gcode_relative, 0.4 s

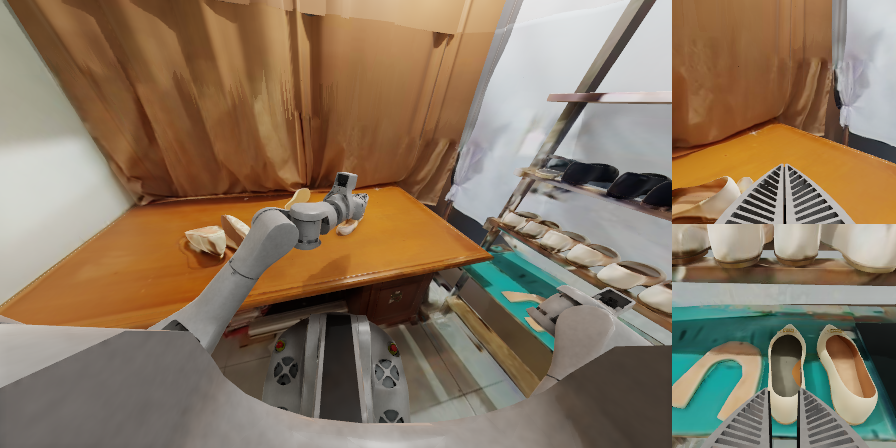R 36 -645 144, 24 -78 -58, -96 -29 0, 25. L 371 -75 356, 86 -47 -20, -48 -87 -1, 0. Base. Camera -238 26 635, 84 -1 -55, 1 -100 3

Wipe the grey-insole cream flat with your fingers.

T1 G91 G1 X-2.6 Y3.3 Z0.2 A0.0 B0.1 C0.1 S26.4
